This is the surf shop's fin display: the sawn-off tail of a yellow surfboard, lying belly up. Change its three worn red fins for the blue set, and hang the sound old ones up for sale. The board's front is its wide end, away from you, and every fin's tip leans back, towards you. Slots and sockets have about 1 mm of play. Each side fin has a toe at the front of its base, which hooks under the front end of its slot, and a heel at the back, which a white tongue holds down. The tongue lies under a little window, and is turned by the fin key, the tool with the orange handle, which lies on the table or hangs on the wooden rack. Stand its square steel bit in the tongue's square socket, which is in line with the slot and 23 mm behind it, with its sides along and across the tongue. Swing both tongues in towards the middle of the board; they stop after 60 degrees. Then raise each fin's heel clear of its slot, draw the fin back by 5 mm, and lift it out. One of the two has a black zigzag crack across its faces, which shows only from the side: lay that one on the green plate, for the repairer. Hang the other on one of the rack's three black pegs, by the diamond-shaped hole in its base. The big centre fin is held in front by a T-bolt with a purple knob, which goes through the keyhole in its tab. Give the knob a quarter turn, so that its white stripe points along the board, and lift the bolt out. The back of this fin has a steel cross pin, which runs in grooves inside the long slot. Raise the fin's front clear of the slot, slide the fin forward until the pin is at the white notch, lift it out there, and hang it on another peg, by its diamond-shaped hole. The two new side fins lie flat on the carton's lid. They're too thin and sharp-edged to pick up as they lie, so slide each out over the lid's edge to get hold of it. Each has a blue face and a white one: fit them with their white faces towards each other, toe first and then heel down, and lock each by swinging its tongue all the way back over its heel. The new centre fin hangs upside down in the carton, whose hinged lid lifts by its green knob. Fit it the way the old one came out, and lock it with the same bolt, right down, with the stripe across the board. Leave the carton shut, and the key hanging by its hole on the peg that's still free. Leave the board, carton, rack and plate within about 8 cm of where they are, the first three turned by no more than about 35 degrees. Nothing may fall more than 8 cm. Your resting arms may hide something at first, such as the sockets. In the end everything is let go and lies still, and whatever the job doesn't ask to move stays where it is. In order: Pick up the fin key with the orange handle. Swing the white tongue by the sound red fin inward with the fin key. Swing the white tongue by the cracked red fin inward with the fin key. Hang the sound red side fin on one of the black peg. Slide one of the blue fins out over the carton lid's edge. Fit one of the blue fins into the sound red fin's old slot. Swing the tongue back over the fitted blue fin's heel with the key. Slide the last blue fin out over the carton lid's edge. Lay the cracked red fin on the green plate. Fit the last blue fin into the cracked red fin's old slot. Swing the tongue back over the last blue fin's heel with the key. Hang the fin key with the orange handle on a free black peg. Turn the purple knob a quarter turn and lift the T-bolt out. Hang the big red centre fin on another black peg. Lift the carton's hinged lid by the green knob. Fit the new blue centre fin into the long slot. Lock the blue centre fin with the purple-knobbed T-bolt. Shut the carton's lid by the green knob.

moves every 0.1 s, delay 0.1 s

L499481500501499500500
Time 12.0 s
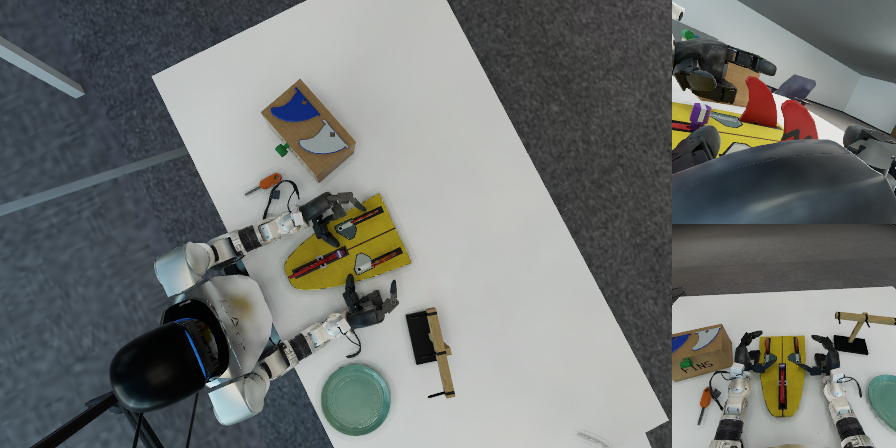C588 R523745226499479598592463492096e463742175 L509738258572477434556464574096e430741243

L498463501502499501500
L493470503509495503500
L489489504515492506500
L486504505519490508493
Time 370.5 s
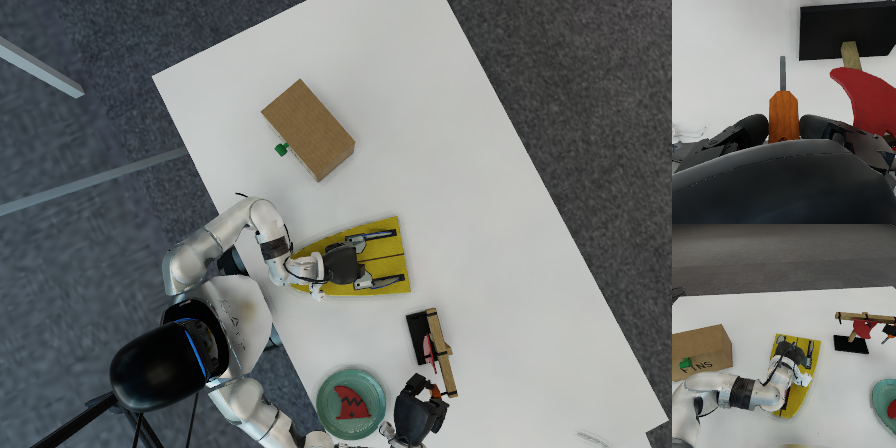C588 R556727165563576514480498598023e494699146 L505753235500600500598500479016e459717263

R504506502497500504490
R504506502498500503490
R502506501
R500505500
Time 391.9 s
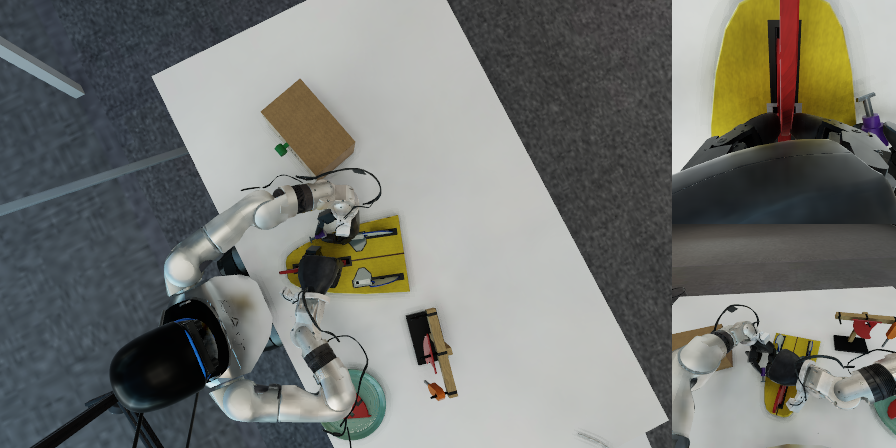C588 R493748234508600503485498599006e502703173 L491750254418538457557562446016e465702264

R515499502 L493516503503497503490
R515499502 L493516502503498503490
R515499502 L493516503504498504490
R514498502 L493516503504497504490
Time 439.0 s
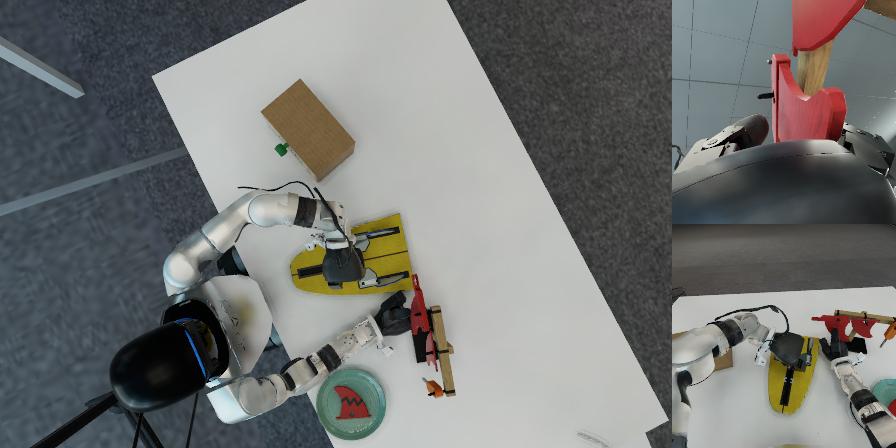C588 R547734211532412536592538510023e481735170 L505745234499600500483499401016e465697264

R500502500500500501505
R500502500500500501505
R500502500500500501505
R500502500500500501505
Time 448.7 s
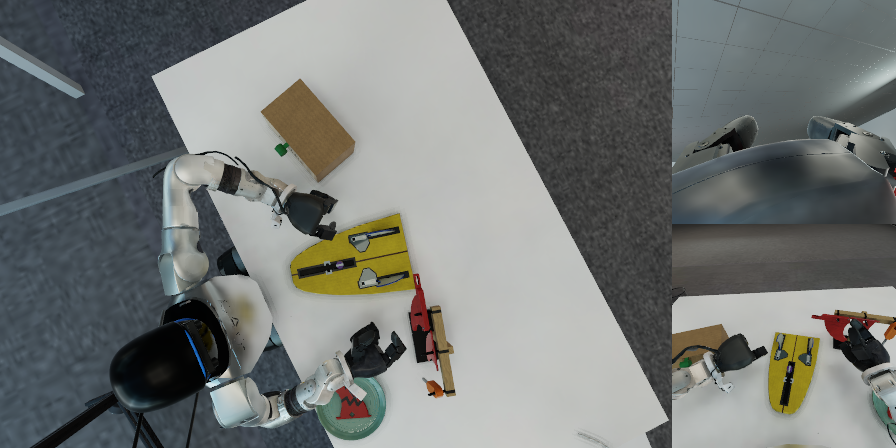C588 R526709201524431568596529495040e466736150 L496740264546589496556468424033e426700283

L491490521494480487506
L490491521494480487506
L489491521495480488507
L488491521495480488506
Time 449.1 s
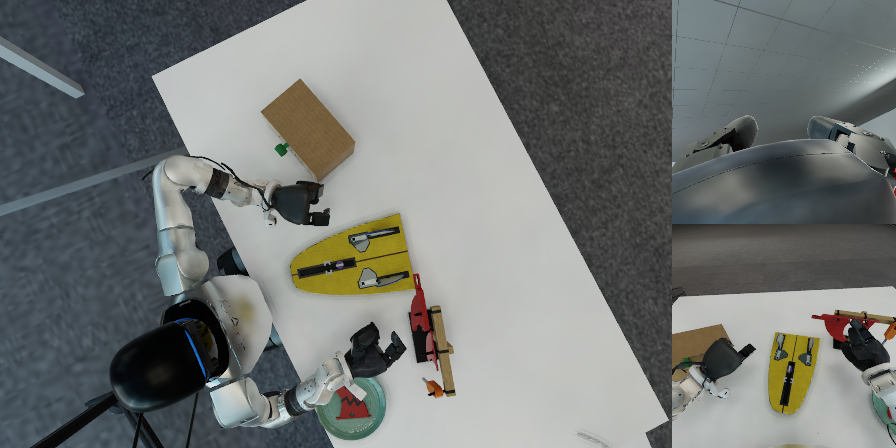C588 R526709201524431568596529495040e466736150 L492738271558581502567454441034e420701282

L487491521495480488506
L486492521495480488506
L485493521495480489507
L484493520495480489506
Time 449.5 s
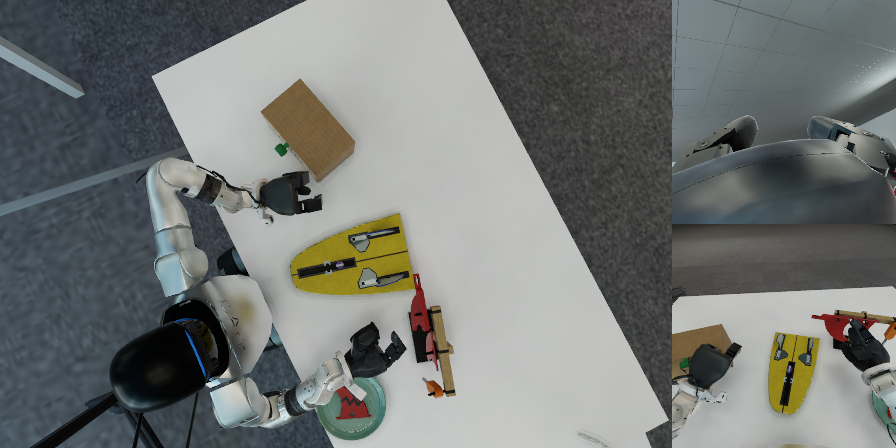C588 R526709201524431568596529495040e466736150 L487736278567574512572442462036e416702281

L484493518494481489506
L483493518495481489506
L483493518495480489505
L482493518495480489505
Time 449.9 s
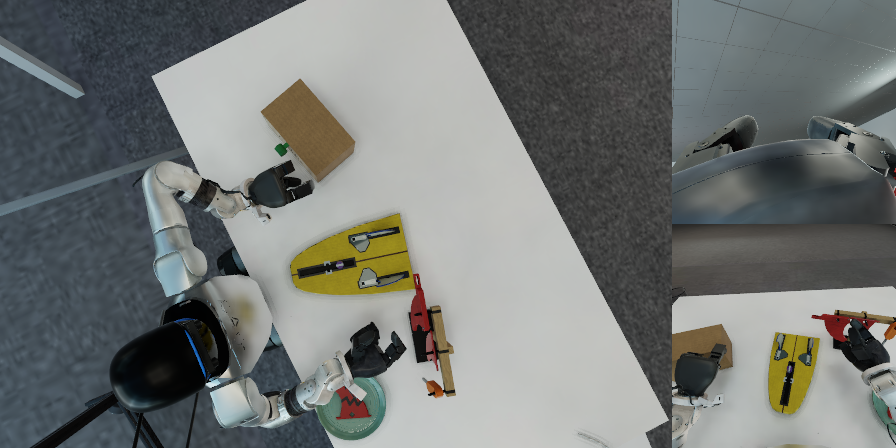C588 R526709201524431568596529495040e466736150 L481735284571566524570431483037e413705280

L481493517495480489505
L480493517495481489505
L480493517495481489505
L479493517495481489505
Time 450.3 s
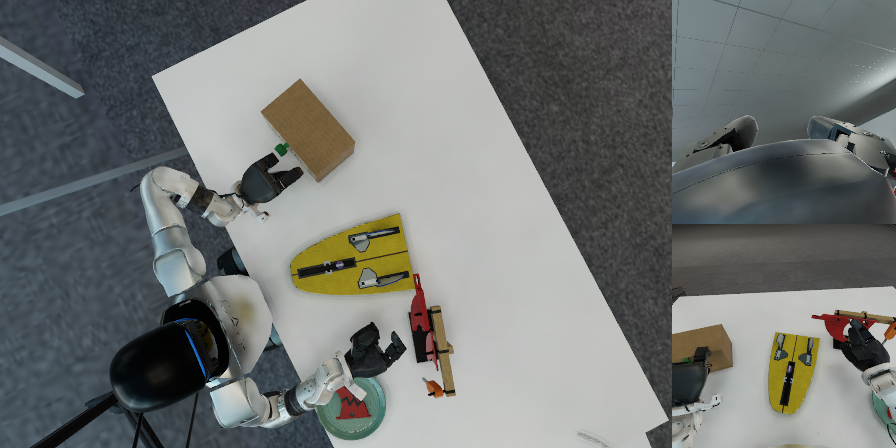C588 R526709201524431568596529495040e466736150 L475734290572559537562422504037e409710277

L480493515495482490505e484519485
L482493513496484491505e485519484
L486490511499487492505
L489489509501491493505
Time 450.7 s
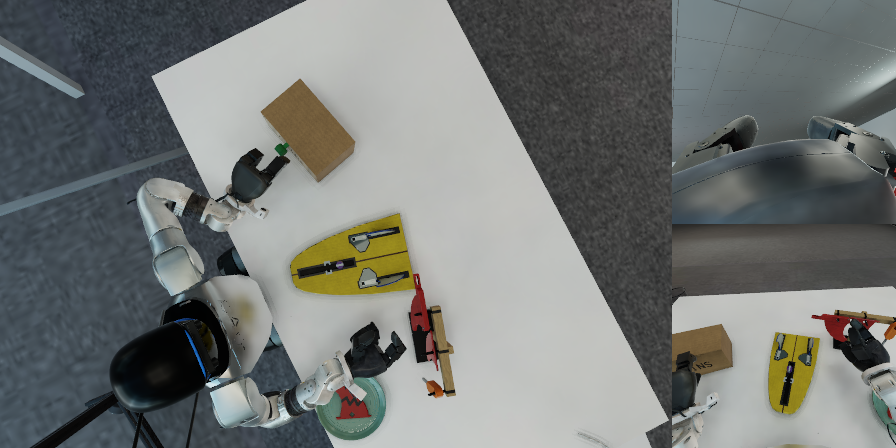C588 R526709201524431568596529495040e466736150 L468733295569555548551417523038e405716273

L489494506500493495500
L490496504499494496500
L491497503499494497500
L490498503499494498500e493509490
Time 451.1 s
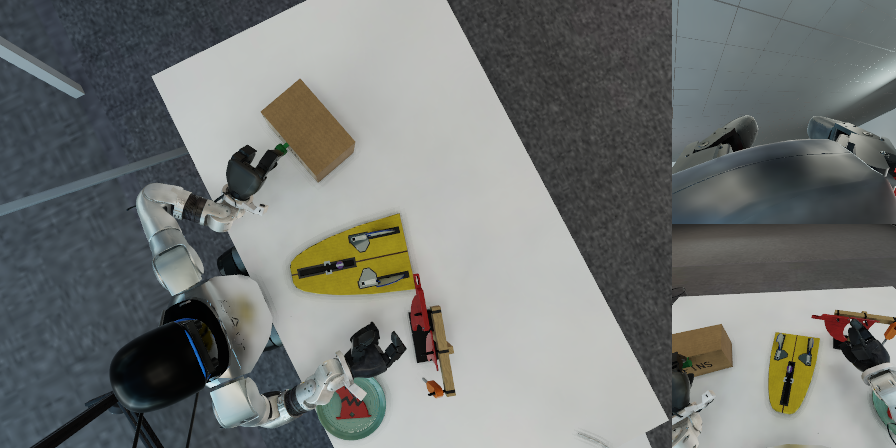C588 R526709201524431568596529495040e466736150 L465731297567551554543414528038e404718270

L490498503499494498500e492509489
L492496502501496498500
L496495501
L497497499
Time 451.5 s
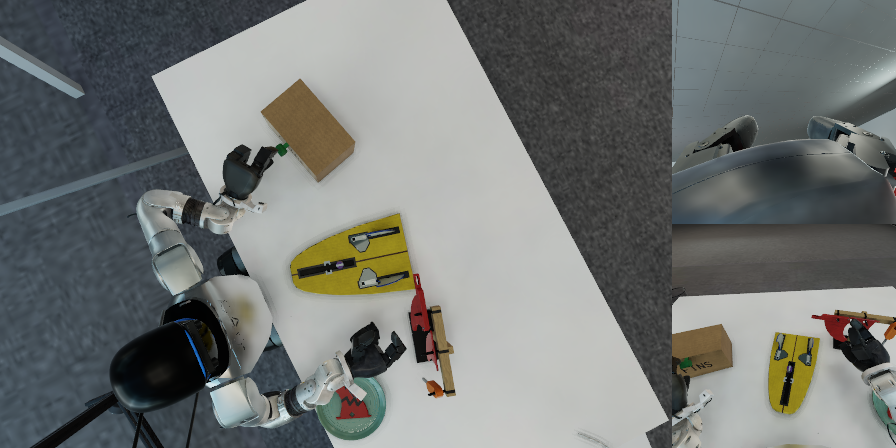C588 R526709201524431568596529495040e466736150 L463731299564551557538414533038e402721268

L498498498
L498499498
L498499498
L498499498
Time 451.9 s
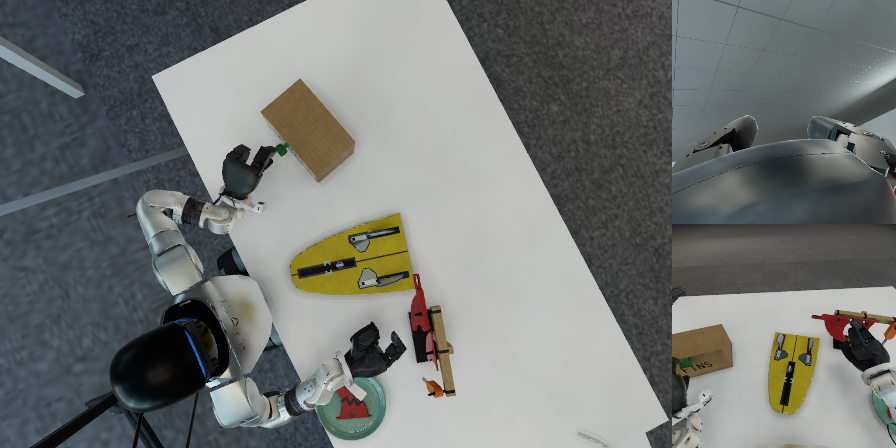C588 R526709201524431568596529495040e466736150 L463731299564550558538414533038e402721268

L498499498
L498499498
L498499498
L498499498
L498499498
L499499499
L499499499
L499499499
L499499499
L502502502
L506504504
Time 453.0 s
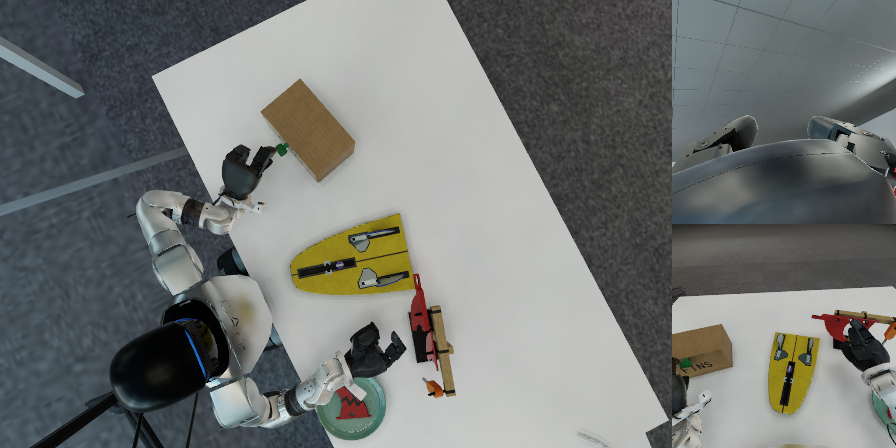C588 R526709201524431568596529495040e466736150 L462731299564550558538414533038e402721268

L508506506
L507508505
L505508505
L505507504
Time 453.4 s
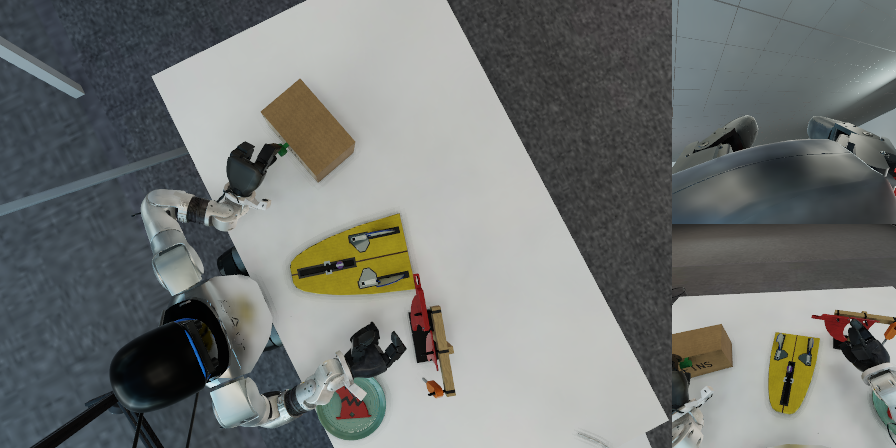C588 R526709201524431568596529495040e466736150 L465732301564549559538413532038e405722268

L505506504
L506507503
L504507503
L502505501
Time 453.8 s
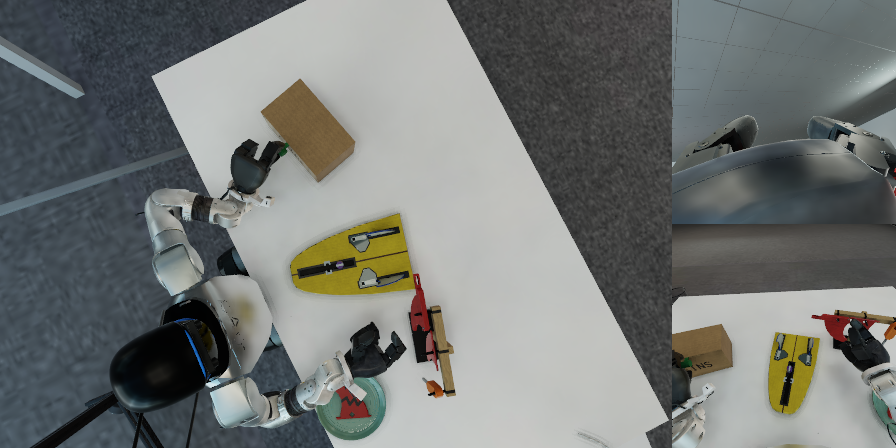C588 R526709201524431568596529495040e466736150 L467733303564549559538413531038e406723269

L501503500
L501502499499501500460
L500502499499501500460
L500502499499500500473
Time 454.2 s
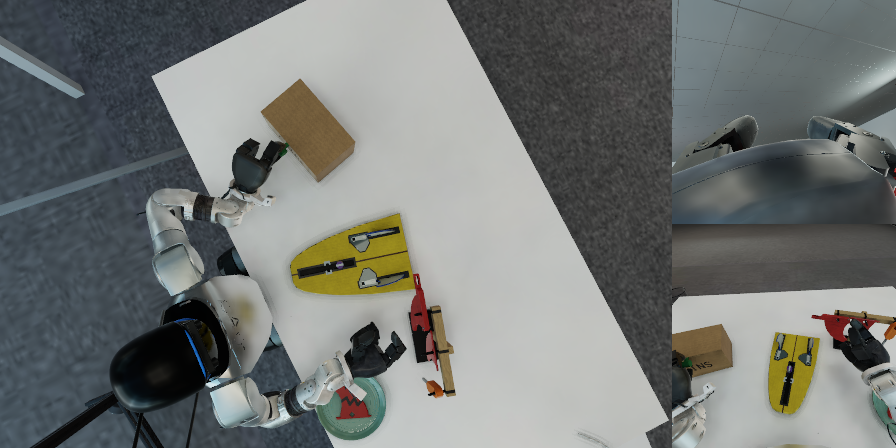C588 R526709201524431568596529495040e466736150 L467734303565549559538413531025e407723269

L500502499499500500484
L500503499499500501484
L500503499499501501484
L500503499
L500502499
L500503499
L500503499e498503497
L500502499
L500502499
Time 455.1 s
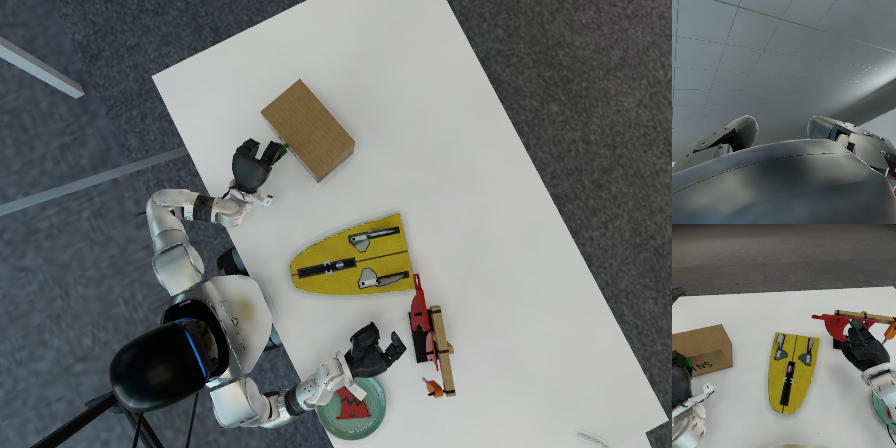C588 R526709201524431568596529495040e466736150 L467734303565549559538413531020e407723268

L500502499
L499502499
L499503499
L500502499
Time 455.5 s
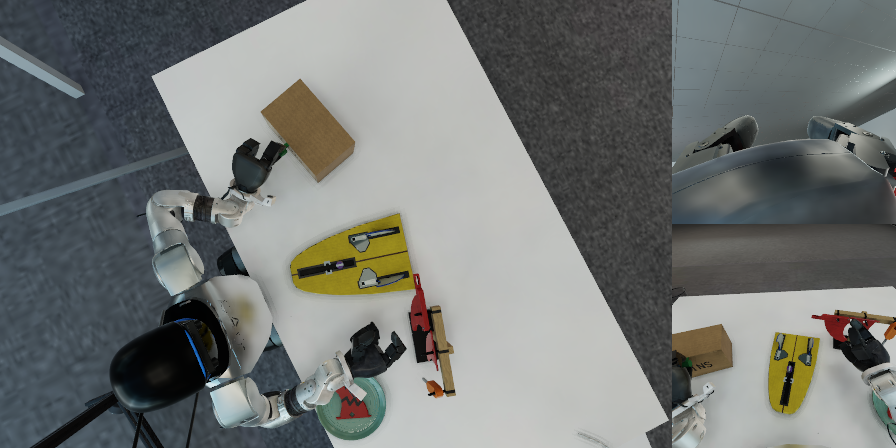C588 R526709201524431568596529495040e466736150 L467734303565549558538413531020e407724268

L500502499
L499503499
L500502499
L501490500497500502490
L502477501496500504490
L504466503496500504490
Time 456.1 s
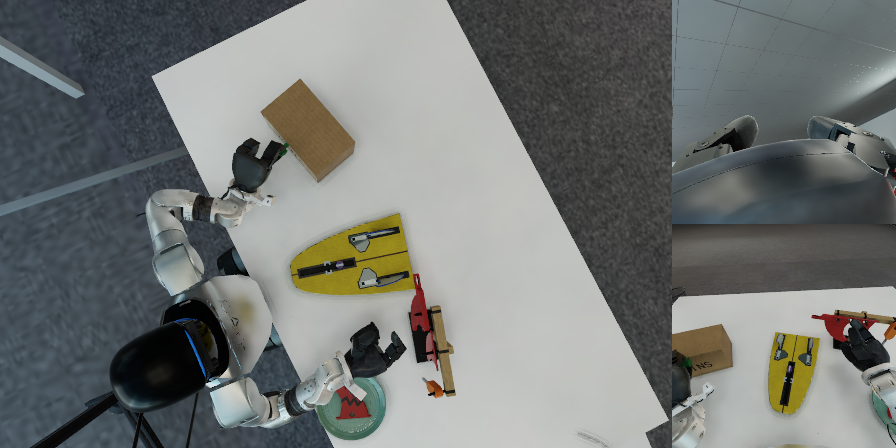C588 R526709201524431568596529495040e466736150 L467733303564552557540414533020e407722269

L506462504497500503490
L508464507496500504490
L509466508495500504490
L511469510495500504490
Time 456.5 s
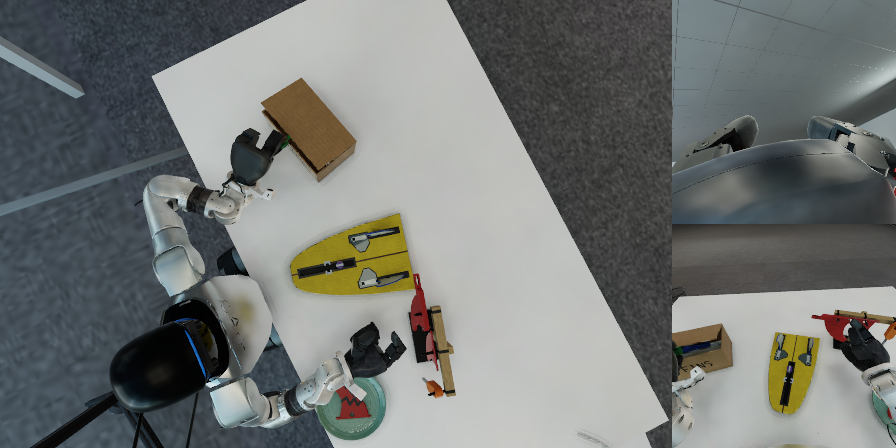C588 R526709201524431568596529495040e466736150 L470720305561557555544418536020e409714275

L513471512495499504490
L515472514496499505490
L516474516496499505490
L518479518496499506490
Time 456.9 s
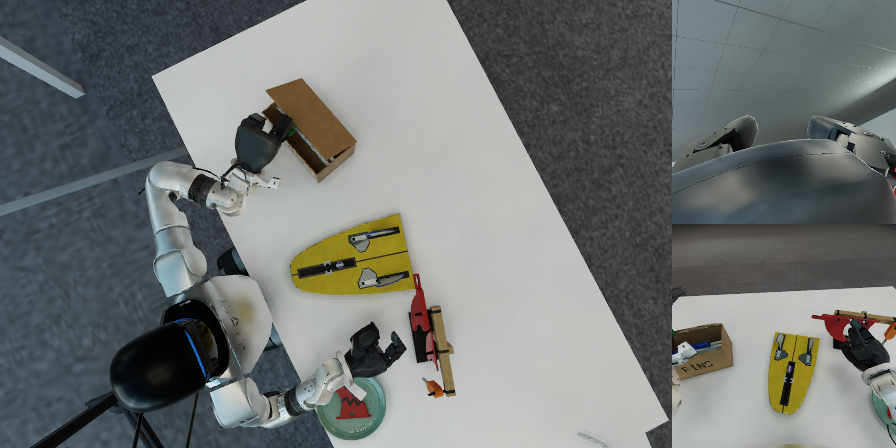C588 R526709201524431568596529495040e466736150 L475709310558562552547422541020e415705280

L520480520496500505490
L521483522496500506490
L522486523496500506490
L523489524496499506490
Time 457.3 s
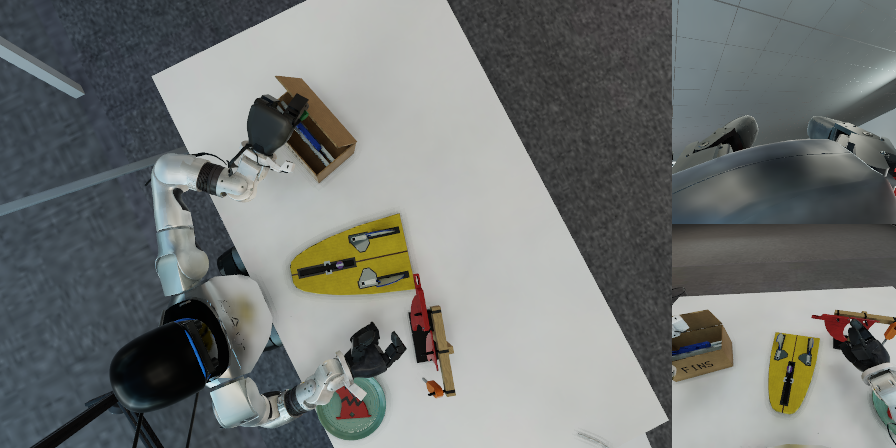C588 R526710201524431568596529495040e466736150 L483701316555568548551426545020e421697283

L524491525497499506490
L522494524497499506490
L520497521497500506490
L516498518498500505490
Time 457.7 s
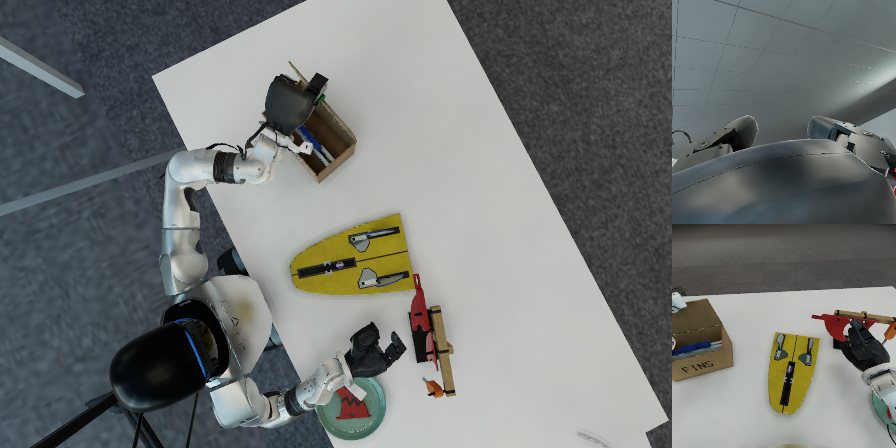C588 R526710201524431568596529495040e466736150 L492697324552573545554432549020e430694283

L509500512499500503490
L507501510
L507501509500499502490
L508501509
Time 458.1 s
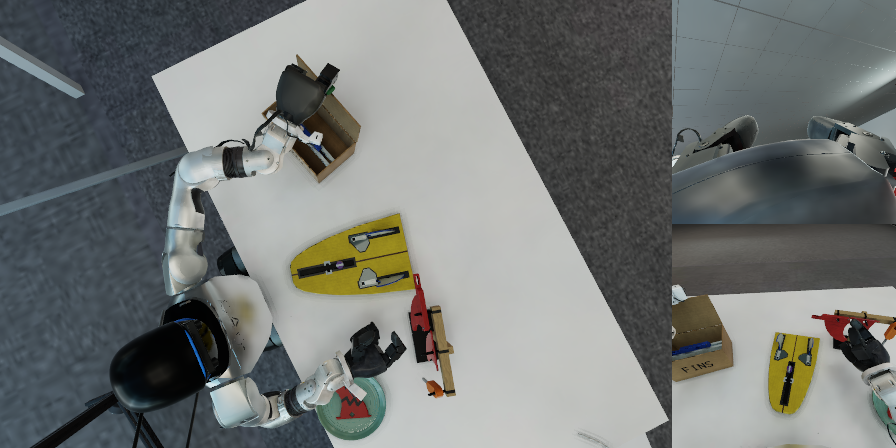C588 R526710201524431568596529495040e466736150 L496697327550575544557434549020e434694283

L506501508
L505501507
L505501507499500501490
L506501507
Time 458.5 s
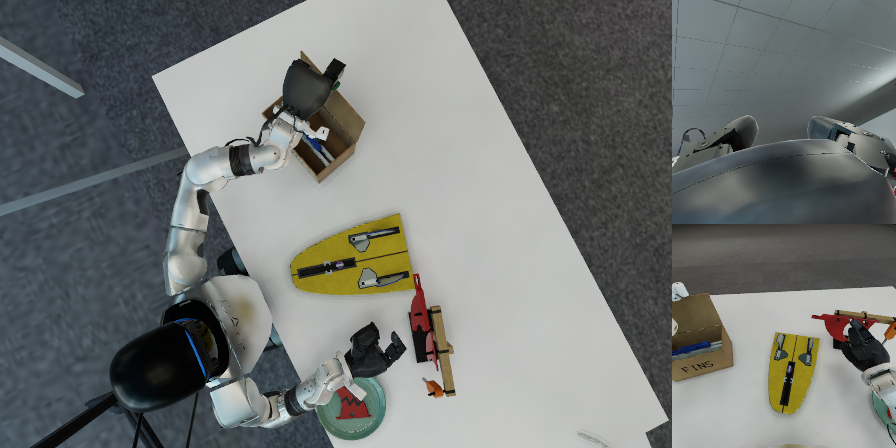C588 R526710201524431568596529495040e466736150 L498697330549575544557434549020e438694282

L504501506
L502500504
L500500502
hold
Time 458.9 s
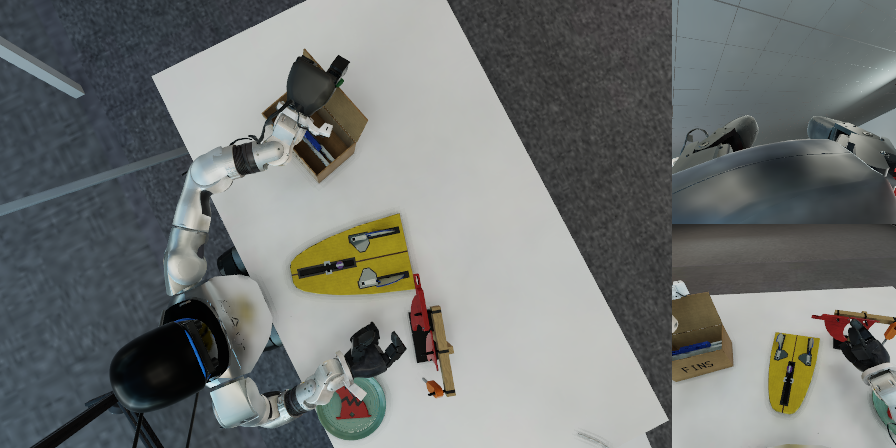C588 R526710201524431568596529495040e466736150 L500698331549576543558435549020e440694282

hold
hold
hold
hold
L500496501500500501540
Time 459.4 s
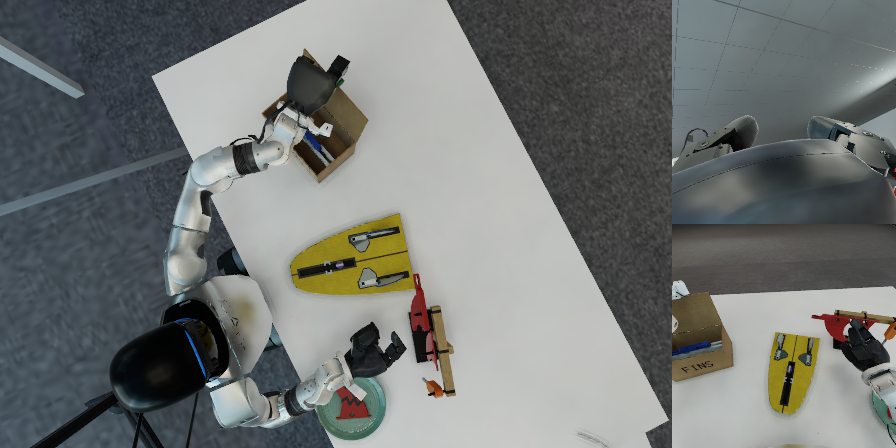C588 R526710201524431568596529495040e466736150 L500698331549576543558435549020e440694281

L500493500500500500540
L500493500500500500532
L500492499501500498521
L500493500502500498514
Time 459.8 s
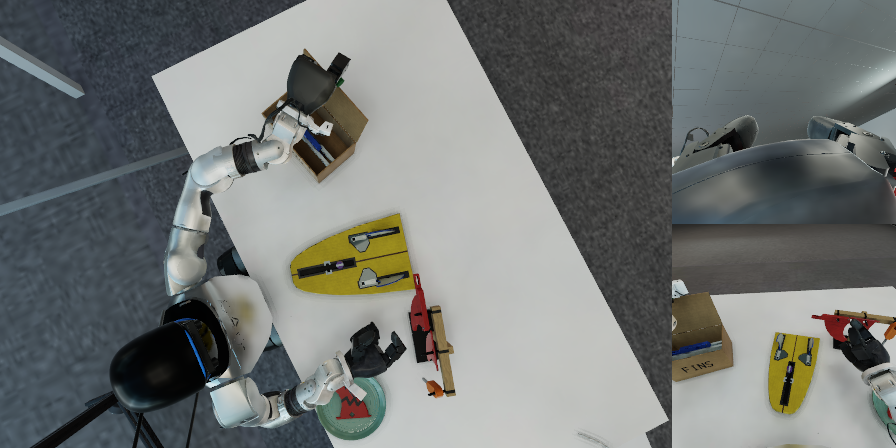C588 R526710201524431568596529495040e466736150 L500698331547578542559437551042e440694281

L500494500502500498510
L500494500502500498508
L500494500501500499506
L500495500501500499506
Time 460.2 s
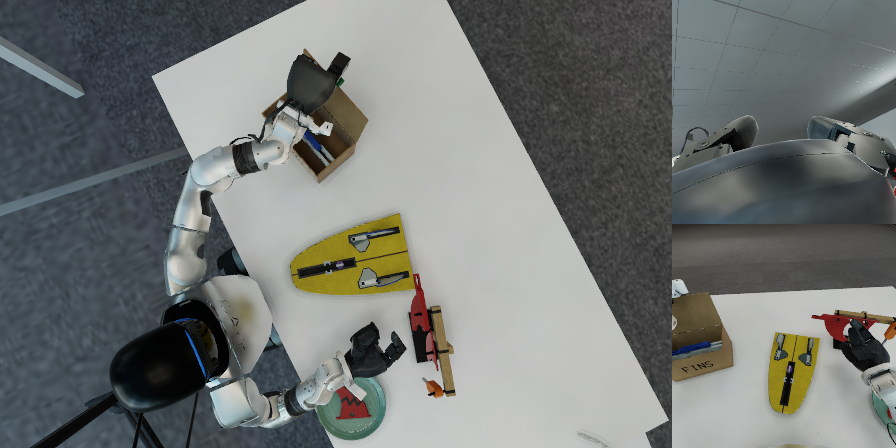C588 R526710201524431568596529495040e466736150 L500697331548577542559437550049e440693281

L500495501501500499505
L500494501502500498505
L500494501502500498505
L501494500502500498505
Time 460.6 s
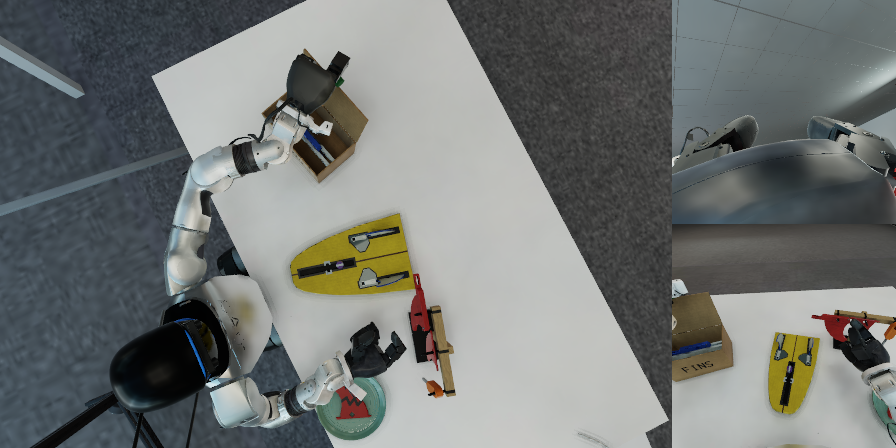C588 R526710201524431568596529495040e466736150 L500698331547578542558437551049e440693281

L501494500502500498505
L501494500502500498505
L501495499501501499505
L501495499501501499505
L501495499501501499505
L500494500501500498505
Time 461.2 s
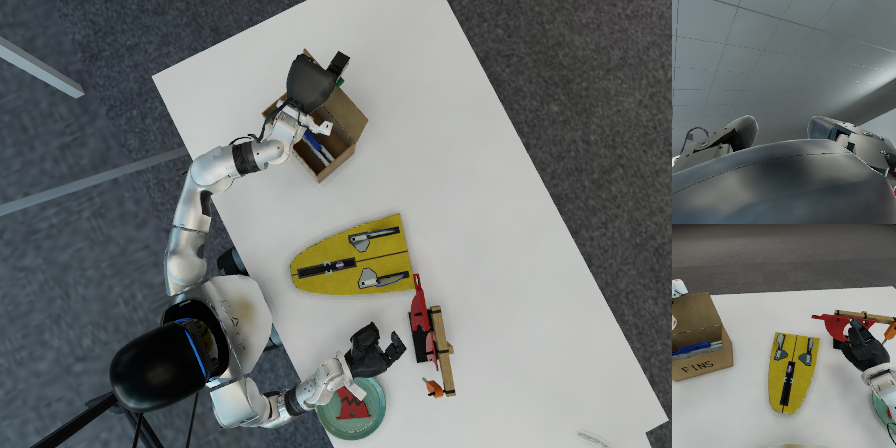C588 R526710201524431568596529495040e466736150 L499697332547577542558437551049e440693282

L500494500501500498505
L495485495501500498505
L490476490
L486471487
L486472485501501499500
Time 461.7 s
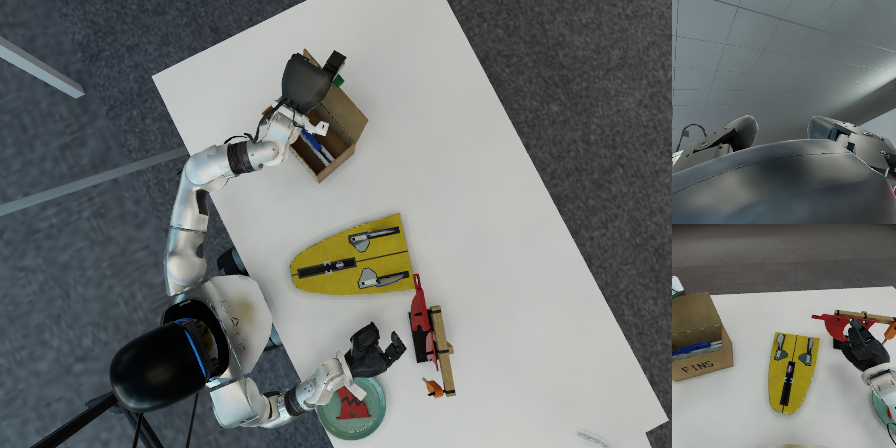C588 R526710201524431568596529495040e466736150 L497694330547578542558437551050e437691282

L480490487496501505496
L474507489492500510500
L480512493492501509500
L480518492490501510493
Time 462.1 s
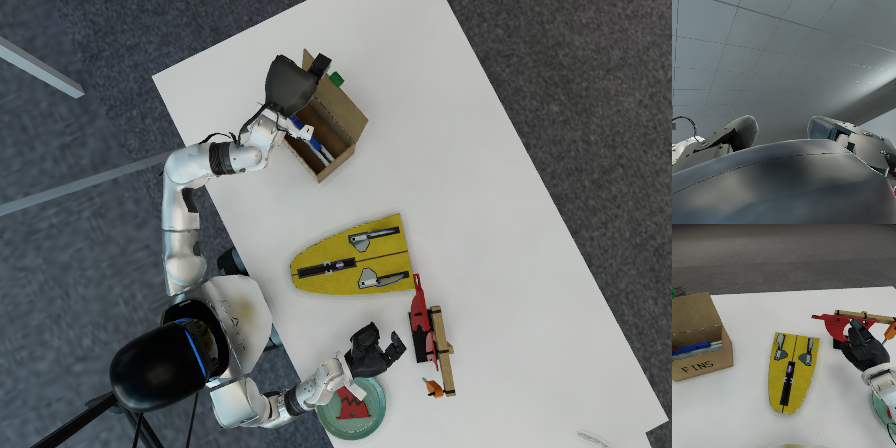C588 R526710201524431568596529495040e466736150 L489691326540583538563444554050e430688283

L476520492488501511493
L479516494491500509495
L480517493490501509491
L477520492489501511492
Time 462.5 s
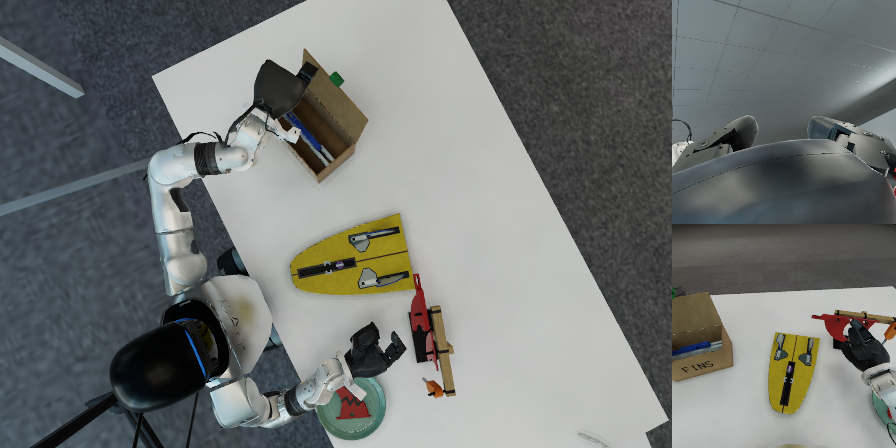C588 R526710201524431568596529495040e466736150 L481698324529592528569460560044e423686282

L479516494491500509494
L482515493491501509494
L481516494491501509495
L479516496491500510500
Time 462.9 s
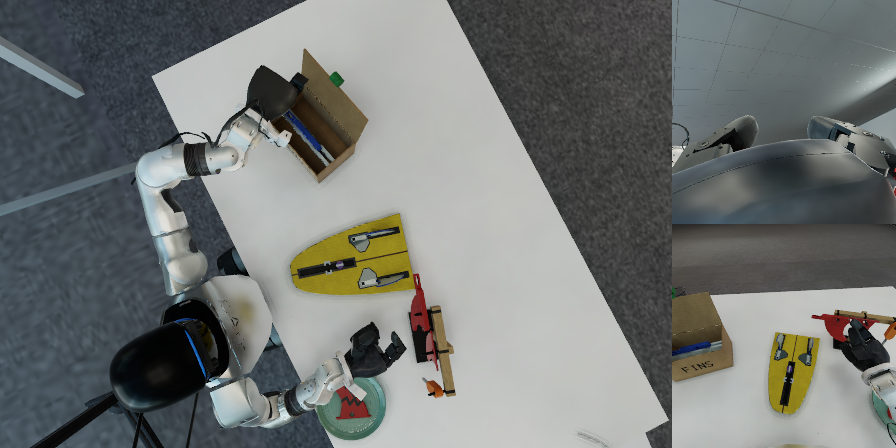C588 R526710201524431568596529495040e466736150 L474705322516597516574477564037e419684281

L488509497494500505500
L491507497495500504500
L490507498495500504500
L489507498496500504500
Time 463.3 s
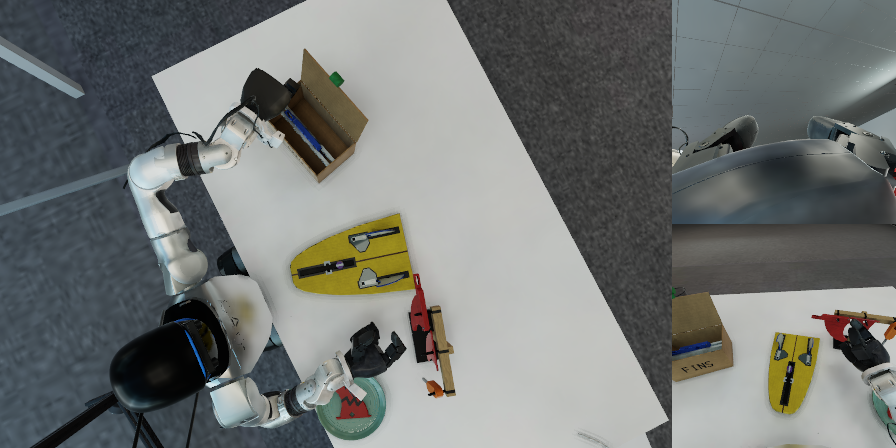C588 R526710201524431568596529495040e466736150 L469709321508599508575489565035e416683280

L491506498496500503500
L492505498497500503500
L493504499497500502500
L493504499497500502500
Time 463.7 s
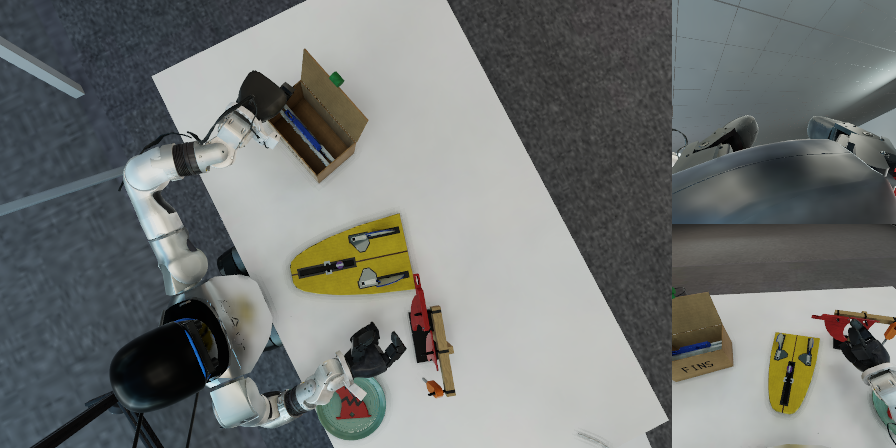C588 R526710201524431568596529495040e466736150 L466712320502600504576496565035e414682279

L493504499497500502500
L495503500
L497501501
hold
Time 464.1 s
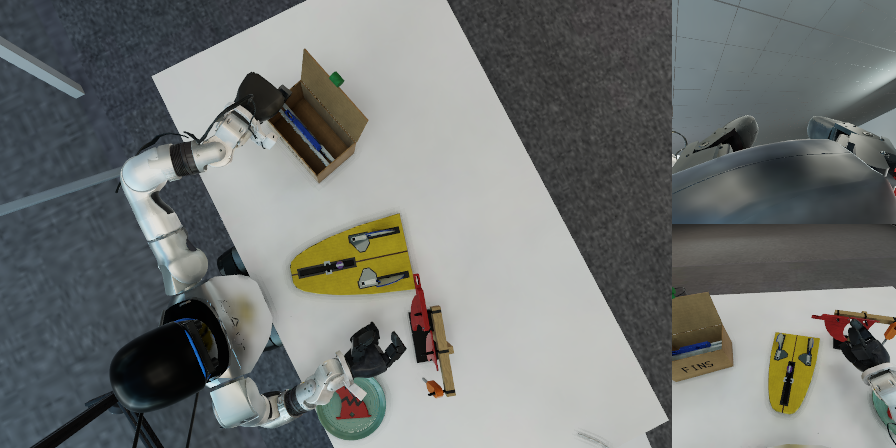C588 R526710201524431568596529495040e466736150 L464713319499600500576500565035e413682279

L499498501
L499497501
L499497501
L500498502
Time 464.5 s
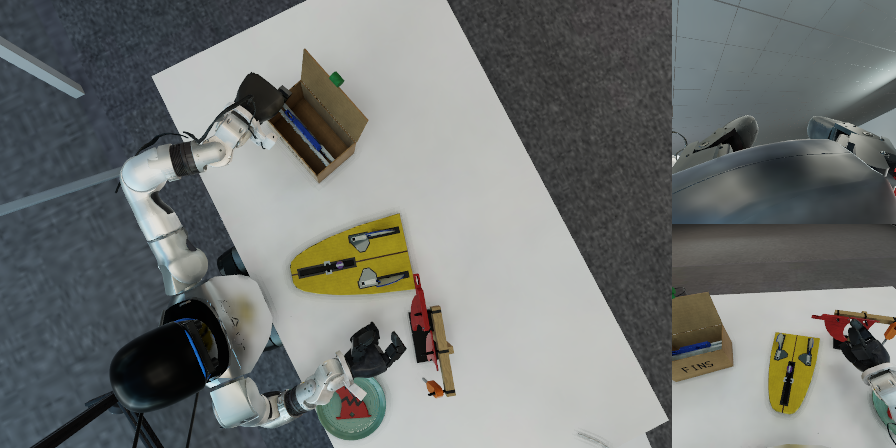C588 R526710201524431568596529495040e466736150 L463714319499600500576501565035e414682279

L500498502
L500498502
L500498501
L500498501
L500498501
L500497501
L500497501
L512506496
L523514491
L527516490
L526515491
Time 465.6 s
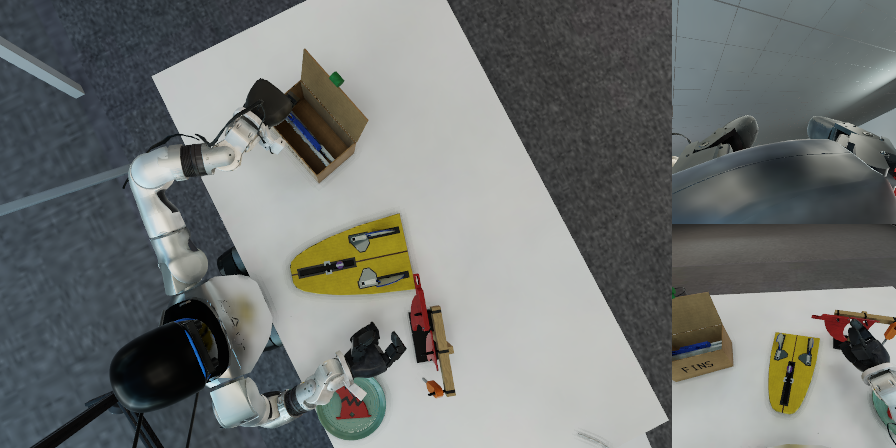C588 R526710201524431568596529495040e466736150 L468718316499600498577502564035e417685281

L526515491502498499500
L526515491
L516508497503498499500
L512505498503498499500
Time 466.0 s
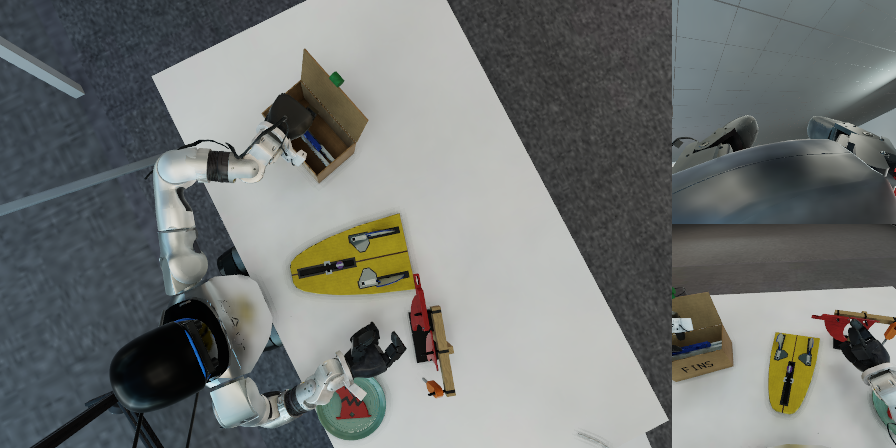C588 R526710201524431568596529495040e466736150 L478725312499600498576502565035e426690283

L512504498
L515505496
L512503498
L510502499
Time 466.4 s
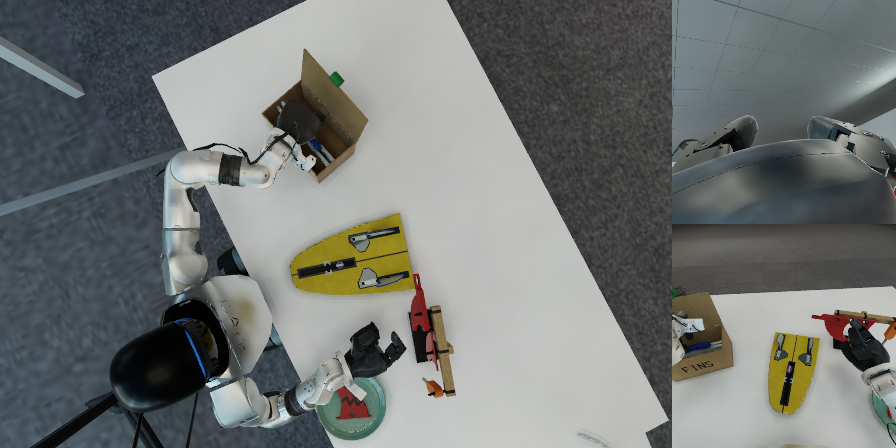C588 R526710201524431568596529495040e466736150 L482728311499600499576502566035e430693283

L508501499
L508500499
L509500499
L509500499
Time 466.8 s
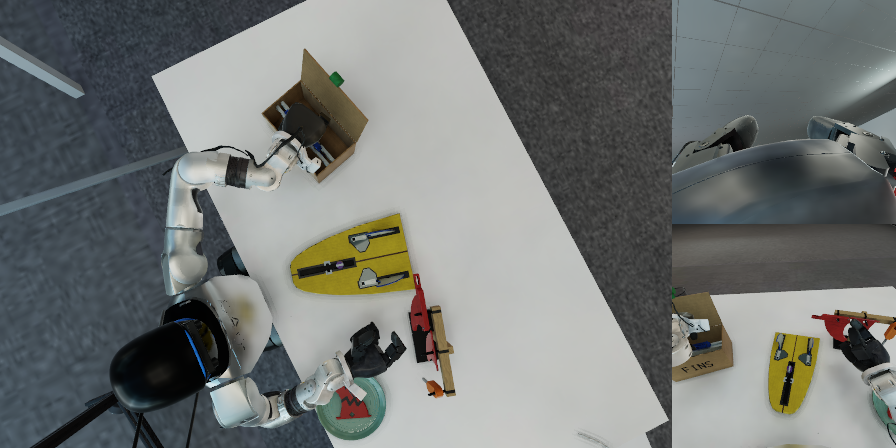C588 R526710201524431568596529495040e466736150 L484730310498600499575502566035e433695283

L508499499
L505496500
L504495501
L503495501
